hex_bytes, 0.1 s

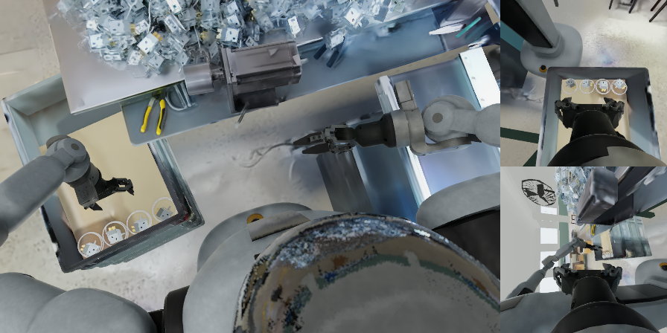R 101 795 182, -95 30 -12, 29 96 4, 101. L -394 1158 96, 12 96 -25, -90 -1 -44, 101. Camera 910, 0 98 17, 100 0 0

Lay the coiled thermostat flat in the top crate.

80080080080080080001080080080080080080000E
